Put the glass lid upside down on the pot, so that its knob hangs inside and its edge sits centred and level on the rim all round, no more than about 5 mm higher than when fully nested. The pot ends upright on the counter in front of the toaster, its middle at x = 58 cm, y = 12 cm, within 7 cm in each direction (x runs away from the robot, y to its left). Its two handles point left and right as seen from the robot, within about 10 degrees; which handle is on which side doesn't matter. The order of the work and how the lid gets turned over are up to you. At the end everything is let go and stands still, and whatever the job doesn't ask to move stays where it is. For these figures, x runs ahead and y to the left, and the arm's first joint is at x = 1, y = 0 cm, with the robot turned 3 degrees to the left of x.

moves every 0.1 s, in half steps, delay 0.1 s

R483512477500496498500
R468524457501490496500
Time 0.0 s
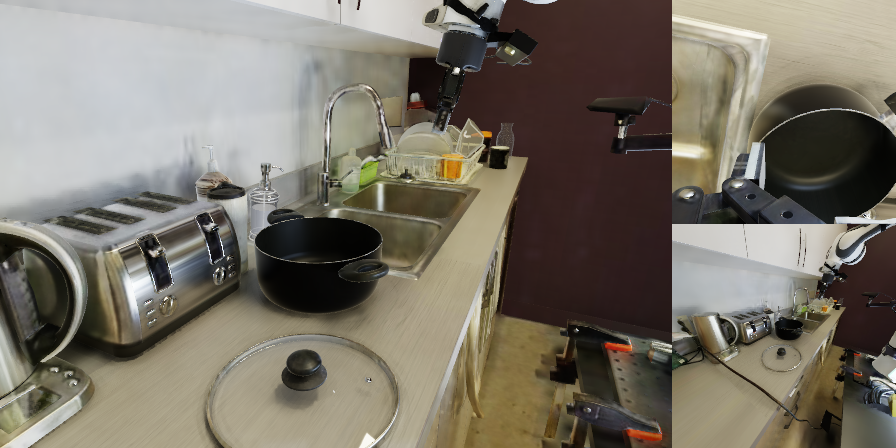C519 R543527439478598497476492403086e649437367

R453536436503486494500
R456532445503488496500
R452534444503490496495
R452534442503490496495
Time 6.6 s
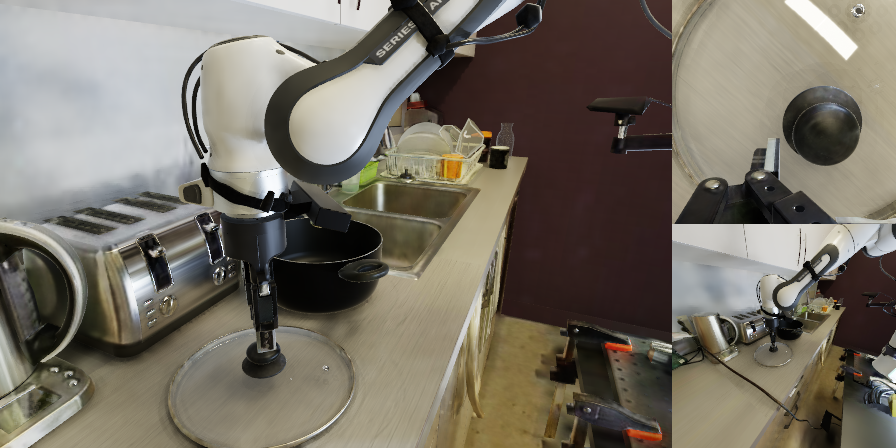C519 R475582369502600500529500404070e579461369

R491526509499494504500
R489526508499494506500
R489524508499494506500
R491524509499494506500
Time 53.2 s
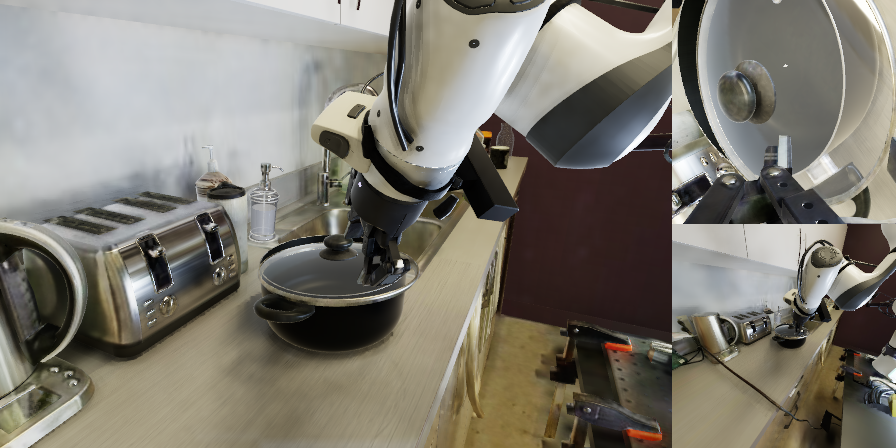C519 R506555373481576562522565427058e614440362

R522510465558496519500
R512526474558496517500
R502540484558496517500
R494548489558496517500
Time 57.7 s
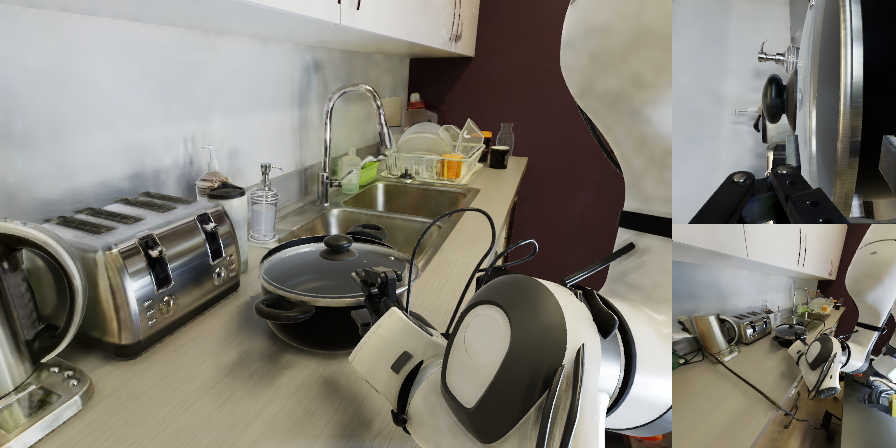C519 R506569378469504595501600496050e580464343

R500494510492500497500
R500492510494500497500
R501492508
R501496504
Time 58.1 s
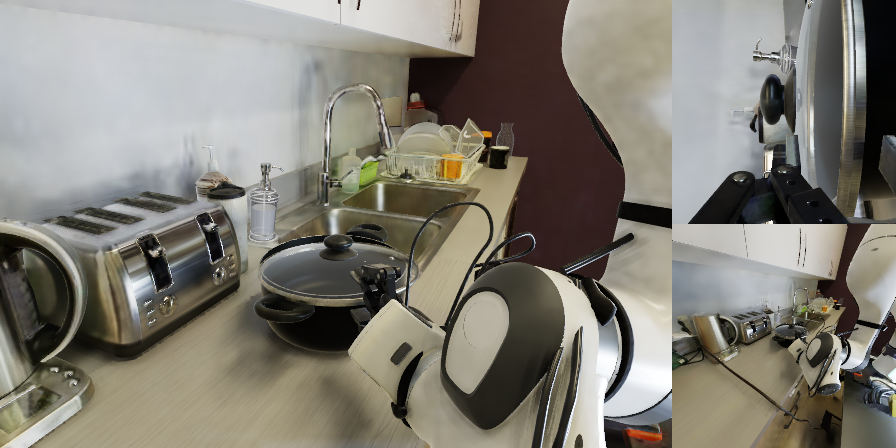C519 R506569379469506595501600494050e581463344

hold
hold
R498504498
R498504498
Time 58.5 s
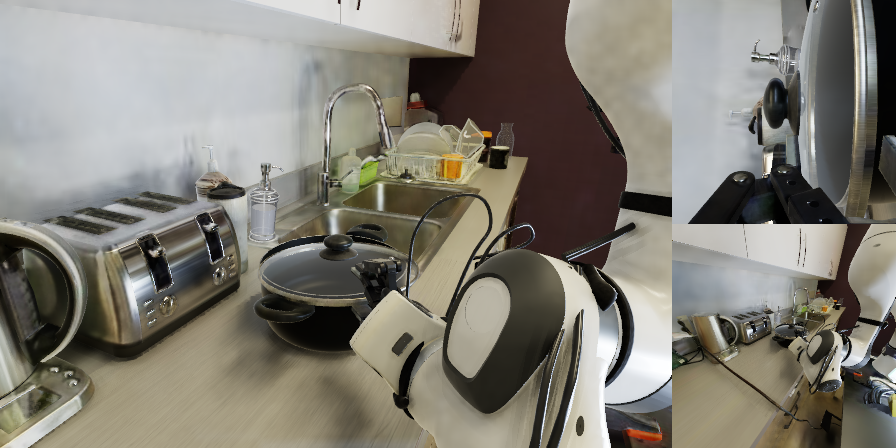C519 R506568380469508595502600493050e582461345

R498502498
R498502498500500500460
R498502498500500502460
R498502498500500502460
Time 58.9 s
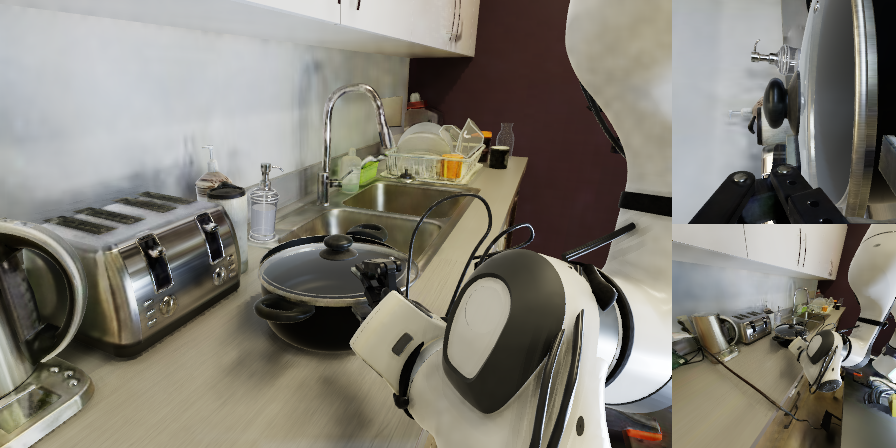C519 R506568380469508595503600493042e582461345

R498502498500500502465
R498502498502500502479
R498502498502500502479
R498502498502500502479
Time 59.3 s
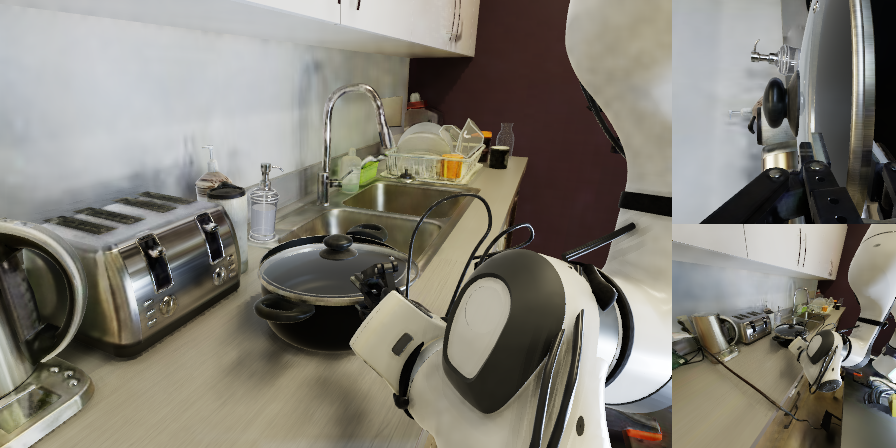C519 R506568380468507595503600493021e582461345

R498502498
R498502498
R498502498
R498502498
R498464498500500500490
R498424498
R498384498492500497490
R500350498487500492490
R508326501478500486490
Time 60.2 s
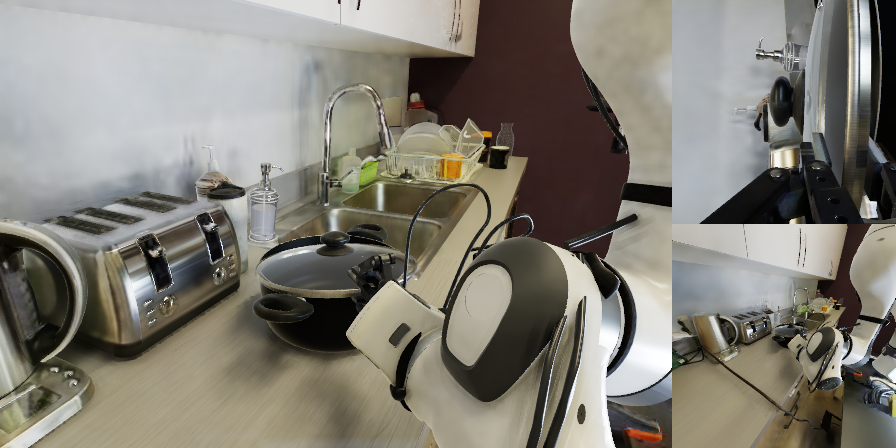C519 R504564379468508594502600492020e585459346

R521354509482502487490
R532356517476502484490
R535376520473496482490
R534386517467492477490
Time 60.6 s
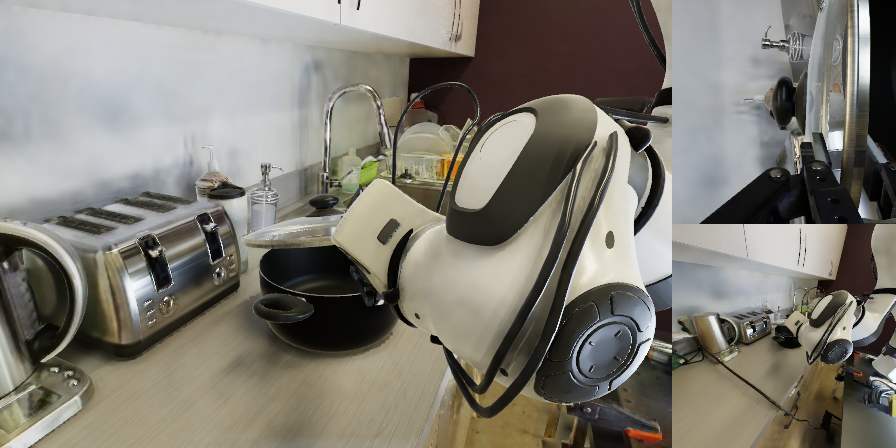C519 R502546377467519592508598482020e599447352

R532392515467482477490
R530396515467474477490
R532406515469468477490
R532412515471464477490
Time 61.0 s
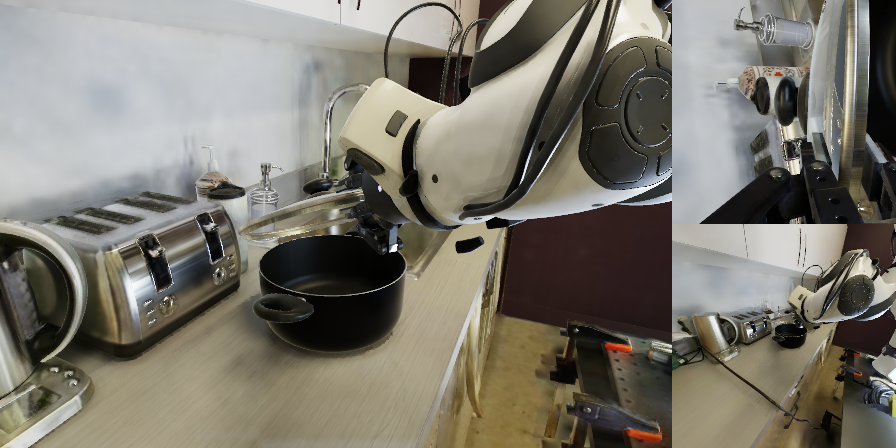C519 R501536377462538584522592468020e615440359

R532418515473464476490
R530420513475462476490
R527422510475462476490
R523422508477460476490
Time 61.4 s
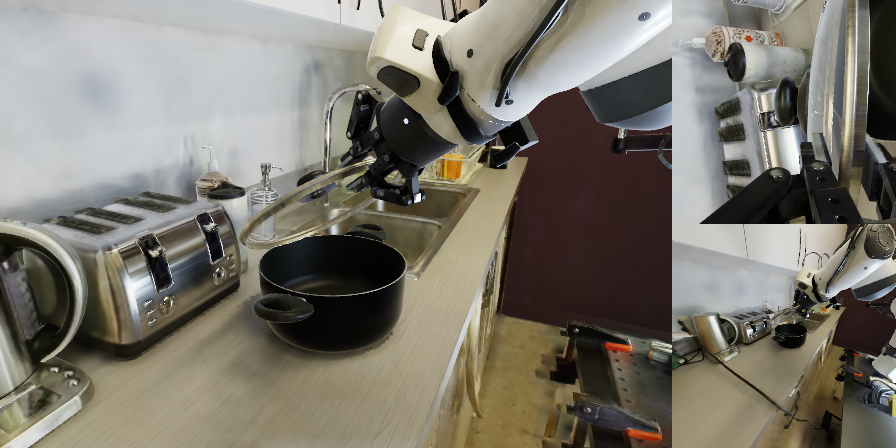C519 R502529378454555570540583461020e632436365

R519424505477460476490
R518426503479460477490
R514428500479458477490
R513430496480458475490
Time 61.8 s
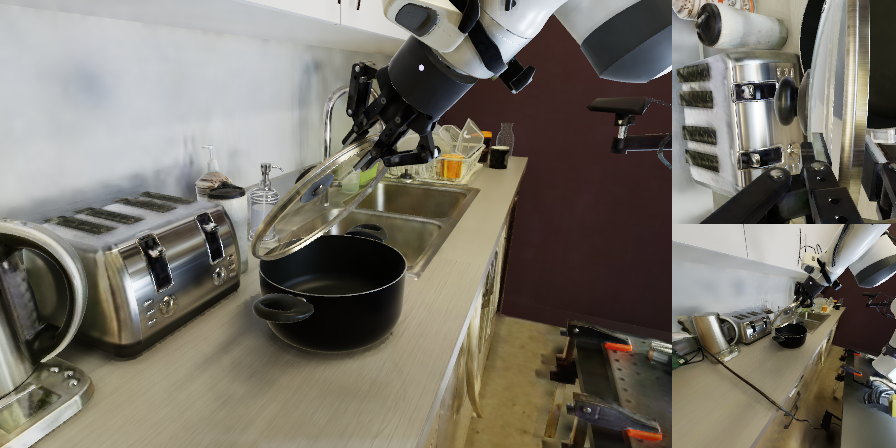C519 R504523379452569554560571462020e642436370

R511432492482458475490
R507432491482456475490
R500432490483456477490
R497432491484456475490
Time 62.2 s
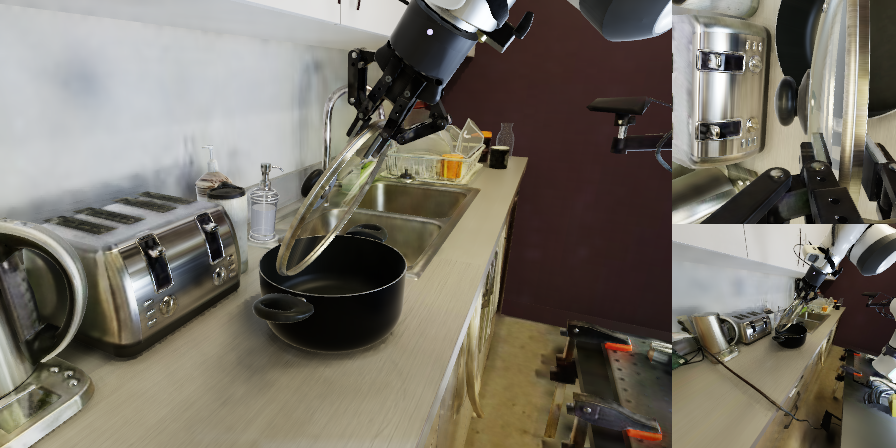C519 R506521379456581539577556470020e647437375

R497434493488458474490
R499436494488458472490
R497440493490458472490
R495444493490458472490
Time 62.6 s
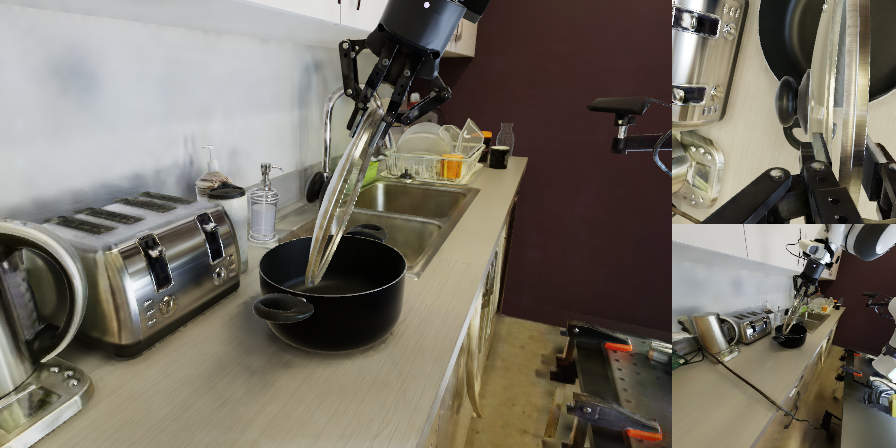C519 R506518379464590526590540485020e646438380

R491448493492458470490
R487454494494458471490
R483460493497458469490
R479464493499460469490
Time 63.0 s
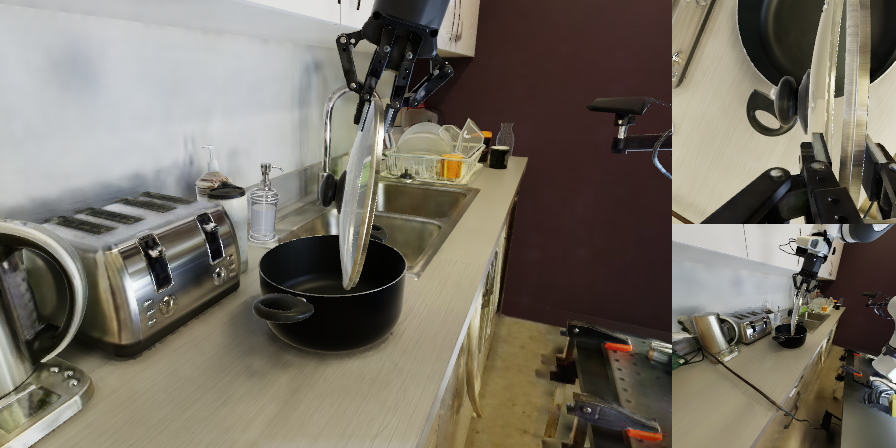C519 R508516380476595519597524504020e643438381

R477468492501460468490
R477470492501460468490
R477472492503458468490
R479474495505458468490
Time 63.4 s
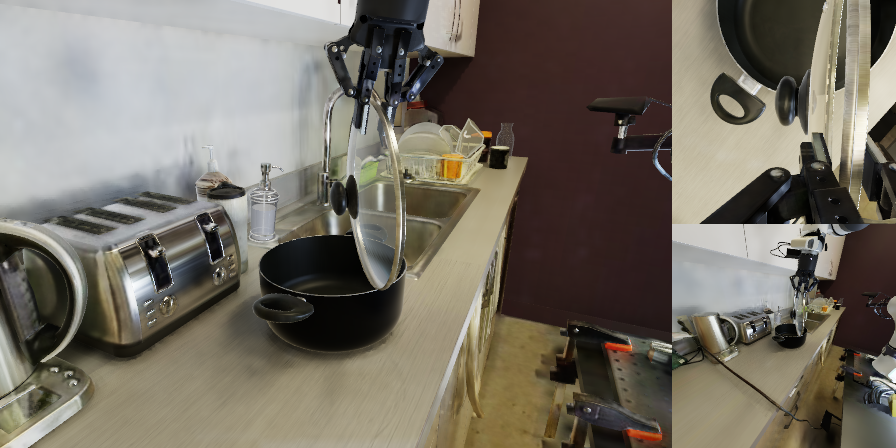C519 R509517380490598518597505523020e635437378

R479476495507458469490
R481480495507458469490
R483482495507460469490
R483486495509460469490
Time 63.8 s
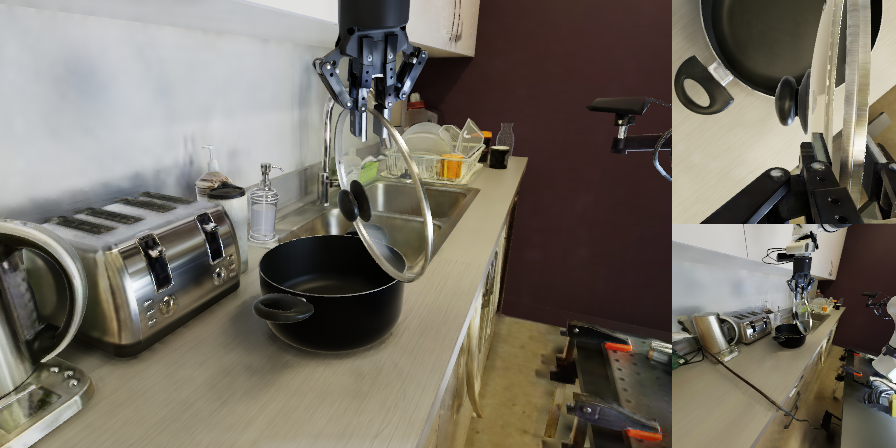C519 R508518381503597524590486542020e625437373

R484488496511460469490
R484490496513458472490
R484492500514458472490
R485494504518458473490
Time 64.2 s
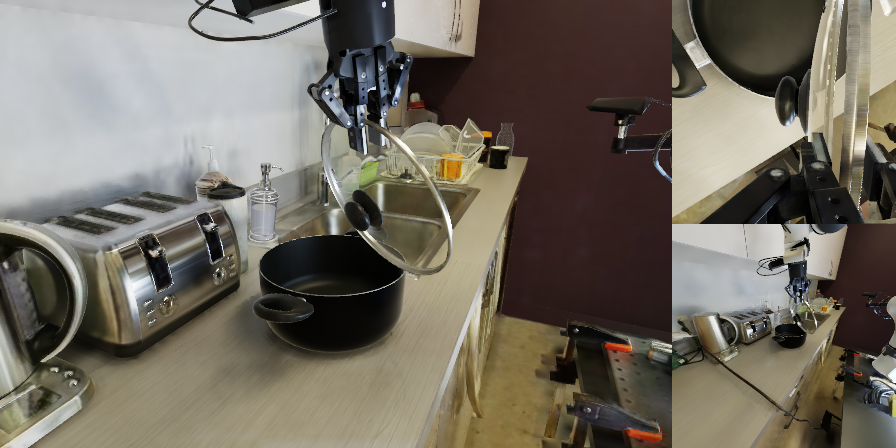C519 R508522380514594532576469557020e617439367

R486494510522456475490
R488494510526456476490
R490496511526456478490
R493498509528456478490
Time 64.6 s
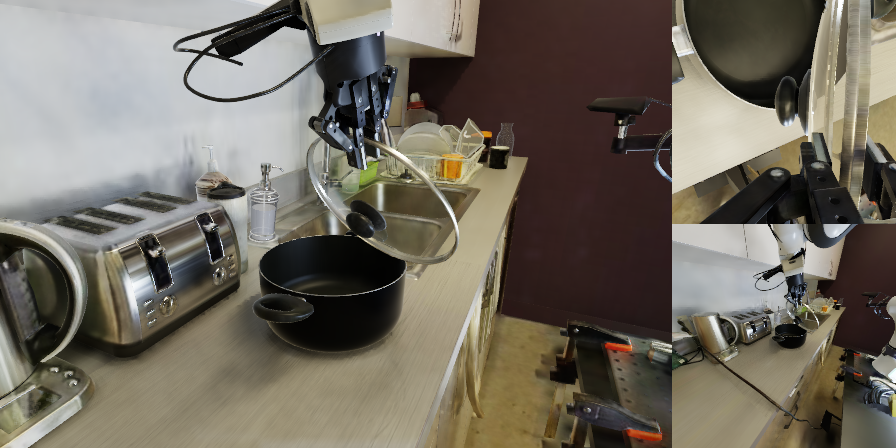C519 R507526381517587546559453566020e612440362

R495504509528456478490
R498508510527456480490
R498512510527454482490
R496514510527454484490
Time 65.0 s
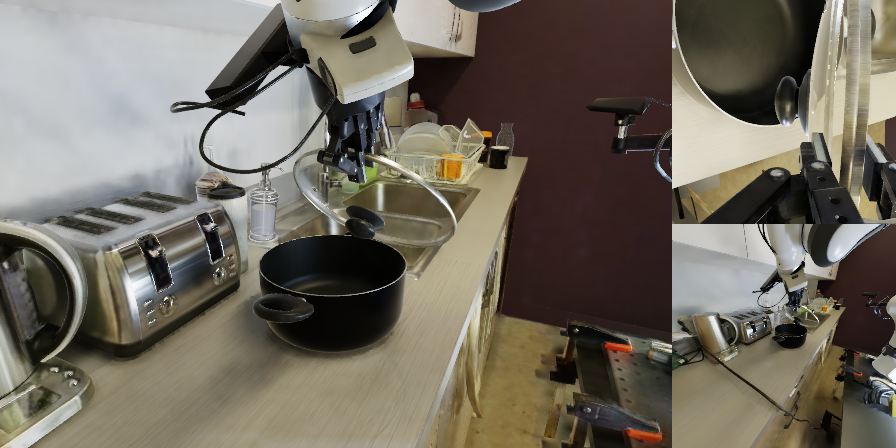C519 R507530382516577562539438568020e609441358

R495518509526454486490
R495518509528454486490
R494516511528452488490
R495514509530452488490
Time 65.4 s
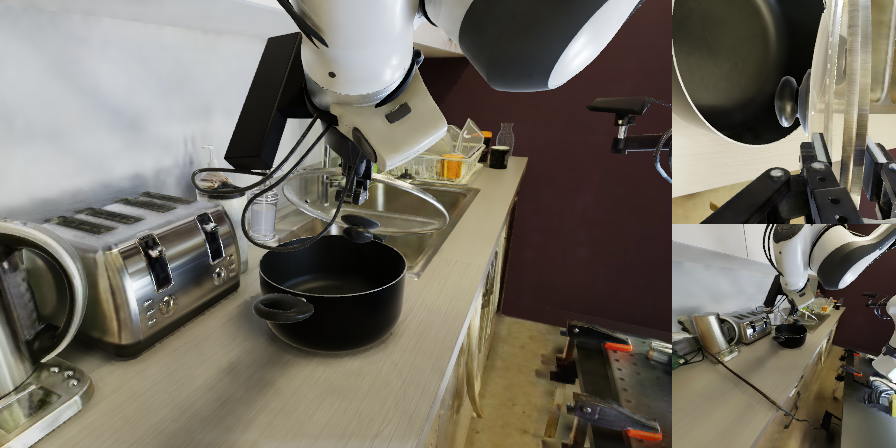C519 R506535383506565575521425563020e609442356

R495510509530452490490
R497504508530454492490
R497500508529454496490
R499494508529456498490
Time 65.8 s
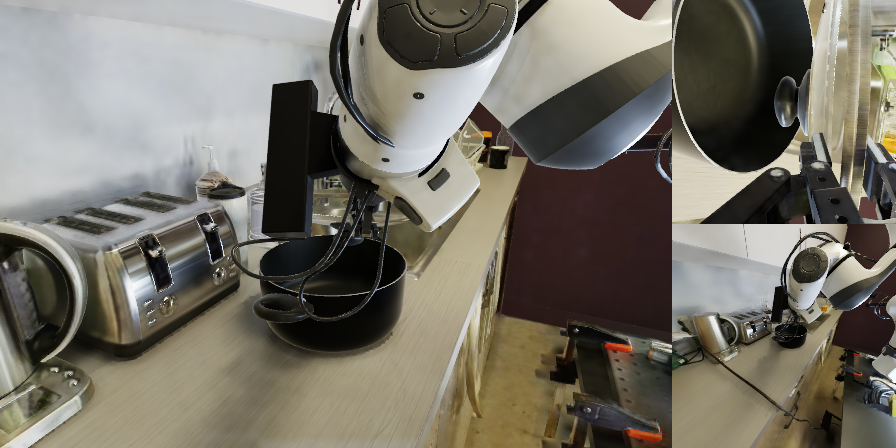C519 R505540384491552585502415552020e610442355

R503494507530462501490
R507492507530470503490
R507486505524480504490
R505486505523488506490
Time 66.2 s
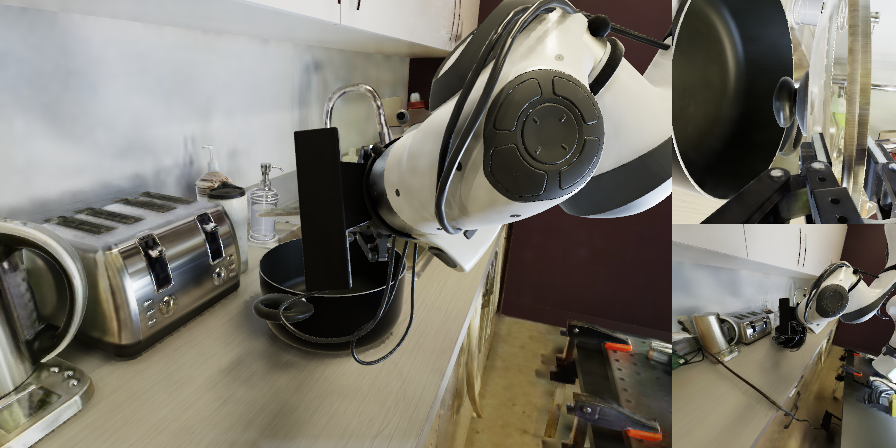C519 R505544385475538589492408538020e610442354

R501484506525492506490
R499486508529496507490
R497486508531498507490
R497484506523498506490
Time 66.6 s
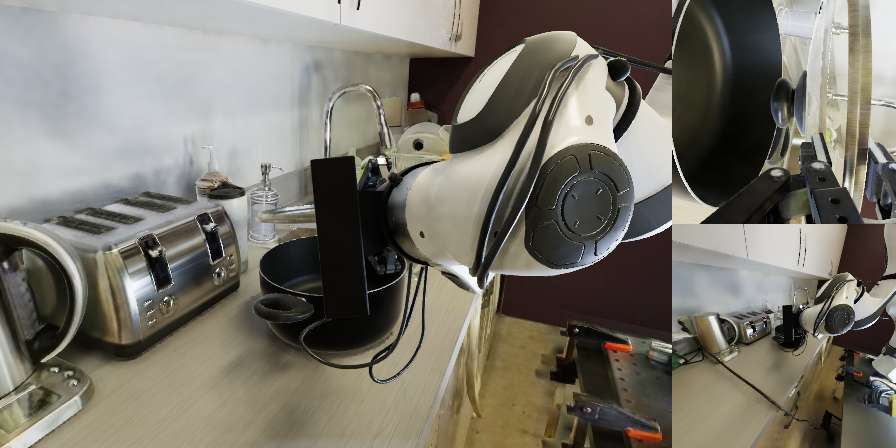C519 R505546386470530591491404528020e608443352

R495478503517500505490
R493470503511500506490
R493464503507502505490
R493460503507502505490
